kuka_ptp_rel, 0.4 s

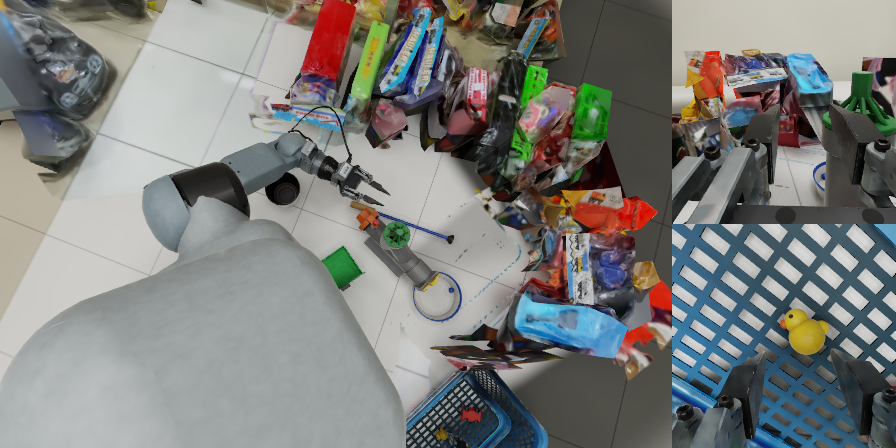R joints 7 14 -115 82 -39 10 -10, 155 -554 51, 0 -1 -100, 64 77 -1, 44. L joints -96 65 145 -78 -37 -32 75, 330 153 288, 47 -87 12, -88 -48 0, 33. Camera 109 29 1191, 8 14 -99, 86 -51 0

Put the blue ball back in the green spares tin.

R: PTP_REL {A1 9.40, A2 -11.32, A3 2.03, A4 7.82, A5 -6.92, A6 7.33, A7 -8.45}
R: GRIP(44.7)
L: PTP_REL {A1 -0.36, A2 -1.02, A3 0.88, A4 0.40, A5 -0.62, A6 -0.32, A7 -0.47}
L: GRIP(33.6)
